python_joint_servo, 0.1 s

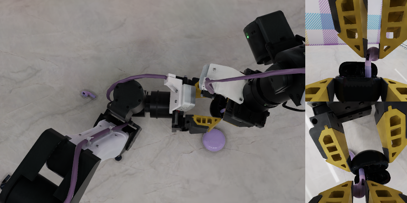R joints 14 106 86 -65 -16 -51, 342 -171 123, 1 29 -96, 91 -40 -11, 15. L joints -37 150 87 72 63 -8, 361 -151 85, -17 -98 6, -99 17 3, 49. Camera 180 -3 780, 28 -3 -96, -10 -100 0
right.servo_j([0.246, 1.841, 1.499, -1.135, -0.280, -0.887])
right.gripper.move(0.015)
left.servo_j([-0.651, 2.619, 1.513, 1.248, 1.092, -0.145])
left.gripper.move(0.049)

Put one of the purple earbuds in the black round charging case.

right.servo_j([0.245, 1.840, 1.470, -1.102, -0.283, -0.886])
right.gripper.move(0.000)
left.gripper.move(0.006)
